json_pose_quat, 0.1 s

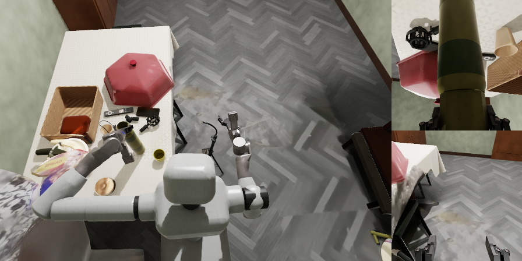R 570 -243 154, 95 13 -27, 14 -99 2, 70. L 442 331 292, 67 11 -73, -24 97 -8, 63. Camera -185 -5 1349, 49 -3 -87, -8 -100 0
{"right": {"position": [0.570, -0.243, 0.154], "rotation": [0.035, -0.796, -0.064, -0.601], "gripper": 0.070}, "left": {"position": [0.442, 0.331, 0.292], "rotation": [0.366, -0.126, 0.922, 0.009], "gripper": 0.063}}

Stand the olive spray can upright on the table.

{"left": {"position": [0.442, 0.326, 0.295], "rotation": [0.370, -0.109, 0.923, 0.016], "gripper": 0.023}}
